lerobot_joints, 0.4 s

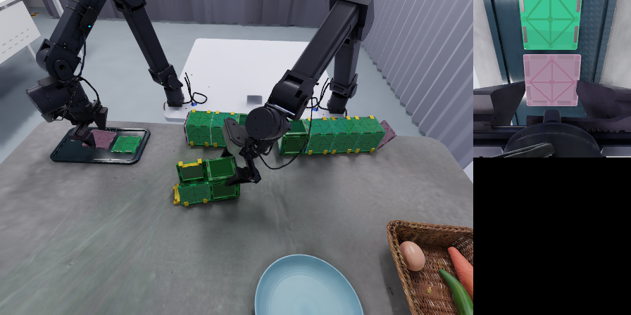R joints -39 99 63 -51 3 52, 237 -489 34, -1 0 -100, 100 1 -1, 70. L joints -38 120 88 -21 24 31, 377 -75 77, 16 -65 -74, 97 24 0, 81. Camera 787 -32 560, -69 -3 -73, -5 100 1
{"right_j1.pos": -38.5, "right_j2.pos": 98.9, "right_j3.pos": 62.7, "right_j4.pos": -51.2, "right_j5.pos": 2.6, "right_j6.pos": 51.8, "right_grip.pos": 80, "left_j1.pos": -37.9, "left_j2.pos": 119.8, "left_j3.pos": 88.1, "left_j4.pos": -21.0, "left_j5.pos": 24.1, "left_j6.pos": 31.1, "left_grip.pos": 92}

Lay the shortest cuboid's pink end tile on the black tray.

{"right_j1.pos": -39.1, "right_j2.pos": 99.9, "right_j3.pos": 61.2, "right_j4.pos": -48.4, "right_j5.pos": 2.2, "right_j6.pos": 50.9, "right_grip.pos": 57, "left_j1.pos": -37.9, "left_j2.pos": 119.8, "left_j3.pos": 88.1, "left_j4.pos": -20.9, "left_j5.pos": 24.0, "left_j6.pos": 31.1, "left_grip.pos": 56}
